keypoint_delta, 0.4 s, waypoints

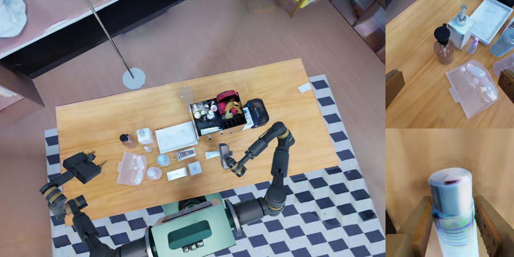R 186 1442 158, -4 95 29, 13 30 -95, 27. L -484 1134 98, 39 77 51, 80 0 -60, 72. Camera 1475, 0 98 22, 100 0 0

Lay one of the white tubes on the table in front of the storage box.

R500504499497495519503507478 L498500499499499502499499501
